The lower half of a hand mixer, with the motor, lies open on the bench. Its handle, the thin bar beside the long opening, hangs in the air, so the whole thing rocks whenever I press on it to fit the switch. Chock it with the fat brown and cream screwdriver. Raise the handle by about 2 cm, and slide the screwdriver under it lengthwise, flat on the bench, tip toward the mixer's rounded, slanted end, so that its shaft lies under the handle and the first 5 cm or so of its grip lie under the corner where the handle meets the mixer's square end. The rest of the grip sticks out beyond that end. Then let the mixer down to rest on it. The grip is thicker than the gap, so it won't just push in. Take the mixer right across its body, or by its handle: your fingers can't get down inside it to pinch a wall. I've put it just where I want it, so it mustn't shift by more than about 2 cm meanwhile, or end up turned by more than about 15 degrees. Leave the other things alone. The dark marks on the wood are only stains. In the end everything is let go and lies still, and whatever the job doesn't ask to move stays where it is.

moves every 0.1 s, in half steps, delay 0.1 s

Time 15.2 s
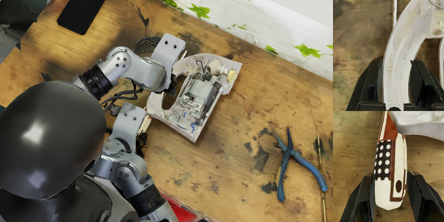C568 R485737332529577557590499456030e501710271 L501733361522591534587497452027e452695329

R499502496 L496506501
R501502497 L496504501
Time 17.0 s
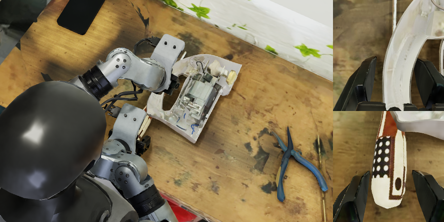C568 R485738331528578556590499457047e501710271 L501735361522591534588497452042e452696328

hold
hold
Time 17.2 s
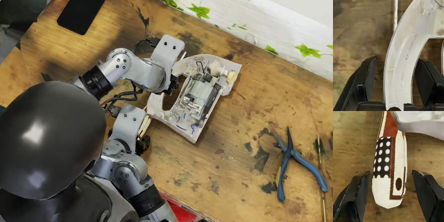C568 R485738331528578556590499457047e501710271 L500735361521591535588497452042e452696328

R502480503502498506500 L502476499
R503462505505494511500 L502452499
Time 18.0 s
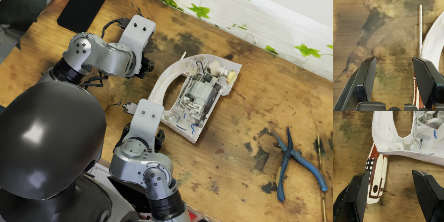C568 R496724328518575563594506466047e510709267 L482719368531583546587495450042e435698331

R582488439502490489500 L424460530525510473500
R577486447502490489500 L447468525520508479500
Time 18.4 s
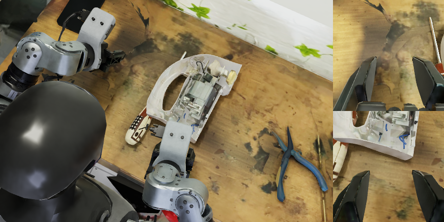C568 R509723318519574565596500472047e521703255 L472715371544573553582491444042e422699329

R525494487 L493494507
R517496496 L493498505e489494502
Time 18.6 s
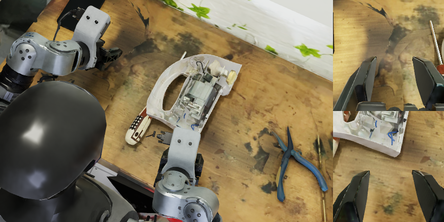C568 R511722316518574565596500474047e523701252 L472714372545571554582490444042e421699328

R510498500 L493500505
R511502498 L495500503
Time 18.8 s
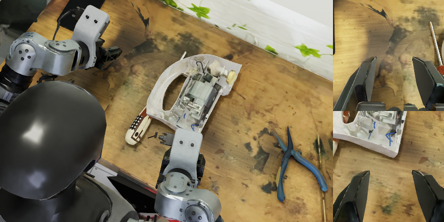C568 R511722316518573566596500474047e523701251 L471714372544571554583491445042e421699328

R509502496
R509502496
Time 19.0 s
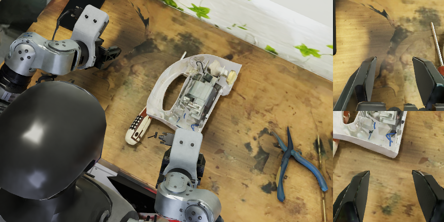C568 R511722316518573566596500473047e523701251 L471714372545571554583490444042e420698328

R506502498
R504500499
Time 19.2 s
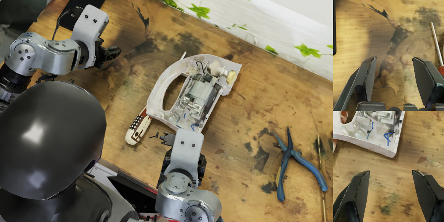C568 R512722316519573566596500473047e523701251 L471714372545571554583490445042e420698328

hold
hold
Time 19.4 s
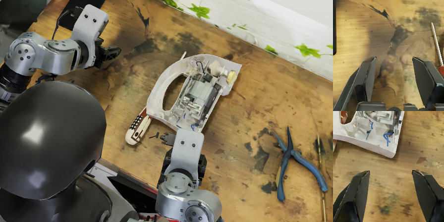C568 R512722316519573566596499473047e524701251 L471714372545571554583490445042e420698328

hold
hold
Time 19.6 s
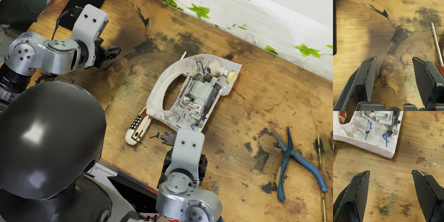C568 R512722316519573565596499472047e524701251 L471714372545571554583490445042e420698328

hold
hold
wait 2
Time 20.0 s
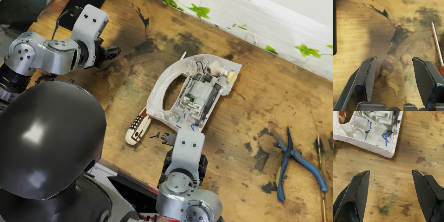C568 R512722316519573566596499472047e524700251 L471714372545571554583490445042e420698328

hold
hold
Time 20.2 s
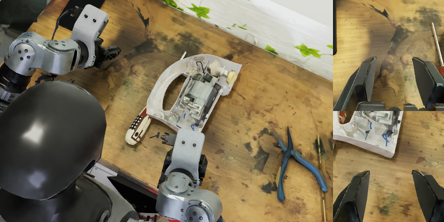C568 R512722316519573566596499472047e524700251 L471714372545571554583490445042e420698328

hold
hold
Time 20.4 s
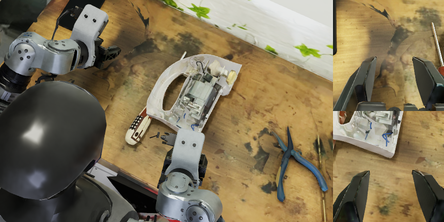C568 R512722316519573566596499472047e524700251 L471714372545571554583490445042e420698328

hold
hold
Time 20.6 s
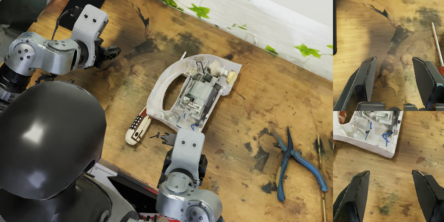C568 R512722316519573566596499472047e524700251 L471714372545571554583490445042e420698328

hold
hold
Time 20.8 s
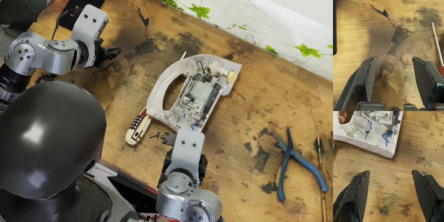C568 R512722316519573566596499472047e524700251 L471714372545571554583490445042e420698328

done
